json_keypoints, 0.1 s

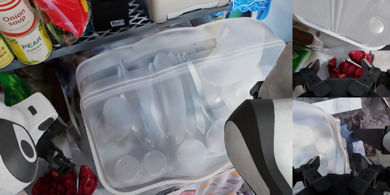R 326 -232 304, -2 -1 -100, -100 -1 2, 85. L 375 178 159, 4 -31 -95, -82 -55 14, 85. Camera 131 7 983, 40 -4 -92, -10 -99 0
{"right": {"points": [329.0, -231.6, 423.8, 378.6, -231.9, 302.6, 273.6, -232.9, 305.1]}, "left": {"points": [369.6, 215.5, 272.8, 331.5, 149.8, 166.2, 417.7, 207.1, 151.3]}}

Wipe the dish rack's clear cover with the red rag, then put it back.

{"left": {"points": [367.8, 214.7, 342.7, 331.8, 148.4, 235.7, 418.1, 206.0, 222.1]}}
